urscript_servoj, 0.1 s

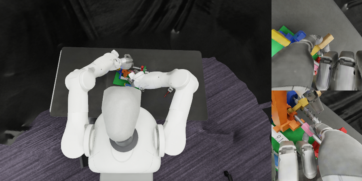R joints 106 -21 -47 94 131 -17 25, 497 -54 81, 86 36 -35, 42 -15 90, 11, tips -35 -89 192, -34 -106 192, -17 -77 100, 3 -78 93, 23 -84 83. L joints 109 -2 -66 61 -141 -37 -7, 576 -14 104, 71 -16 -69, -21 -98 1, 12, tips -41 84 194, -40 105 194, -20 75 101, 1 77 96, 18 80 85. Camera -9 -42 1240, 30 -2 -95, -2 -100 1
servoj([1.8428, -0.3598, -0.8145, 1.6454, 2.2887, -0.2961, 0.4408]) # right
rq_move(227) # right
set_thumb([-0.035, -0.089, 0.192]) # right
set_index([-0.034, -0.106, 0.192]) # right
set_middle([-0.017, -0.077, 0.100]) # right
set_ring([0.003, -0.078, 0.093]) # right
set_little([0.023, -0.084, 0.083]) # right
servoj([1.8971, -0.0287, -1.1566, 1.0675, -2.4588, -0.6386, -0.1181]) # left
rq_move(222) # left
set_thumb([-0.041, 0.084, 0.194]) # left
set_index([-0.040, 0.105, 0.194]) # left
set_middle([-0.020, 0.075, 0.101]) # left
set_ring([0.001, 0.077, 0.096]) # left
set_little([0.018, 0.080, 0.085]) # left

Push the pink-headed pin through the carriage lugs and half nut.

servoj([1.8532, -0.3609, -0.8148, 1.6521, 2.2949, -0.3046, 0.4479]) # right
rq_move(255) # right
set_index([-0.034, -0.107, 0.192]) # right
servoj([1.8958, -0.0296, -1.1559, 1.0673, -2.4598, -0.6411, -0.1214]) # left
rq_move(255) # left
